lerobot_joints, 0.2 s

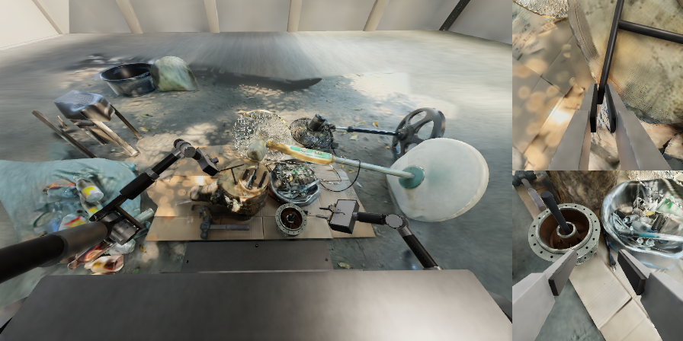R joints 85 -53 -93 -98 72 61 -57, 442 -339 210, 41 57 -71, 81 -58 0, 45. L joints -122 -75 134 -86 -37 77 16, 694 231 263, 24 -32 -92, -84 -55 -3, 8. Torso joints 11. Base. Camera 148 0 947, 62 0 -79, -1 -100 -1
{"right_j1.pos": 85.0, "right_j2.pos": -53.0, "right_j3.pos": -92.9, "right_j4.pos": -98.2, "right_j5.pos": 72.3, "right_j6.pos": 61.1, "right_j7.pos": -56.6, "right_grip.pos": 55, "left_j1.pos": -121.9, "left_j2.pos": -75.1, "left_j3.pos": 133.6, "left_j4.pos": -86.0, "left_j5.pos": -37.2, "left_j6.pos": 76.8, "left_j7.pos": 16.3, "left_grip.pos": 10, "t1.pos": 10.7, "forward.pos": 0.0, "left.pos": 0.0, "turn_left.pos": 0.0}

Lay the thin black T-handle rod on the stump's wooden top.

{"right_j1.pos": 85.0, "right_j2.pos": -53.0, "right_j3.pos": -92.9, "right_j4.pos": -98.2, "right_j5.pos": 72.3, "right_j6.pos": 61.1, "right_j7.pos": -56.6, "right_grip.pos": 54, "left_j1.pos": -121.9, "left_j2.pos": -75.1, "left_j3.pos": 133.6, "left_j4.pos": -86.0, "left_j5.pos": -37.1, "left_j6.pos": 76.8, "left_j7.pos": 16.3, "left_grip.pos": 0, "t1.pos": 10.7, "forward.pos": 0.0, "left.pos": 0.0, "turn_left.pos": 0.0}
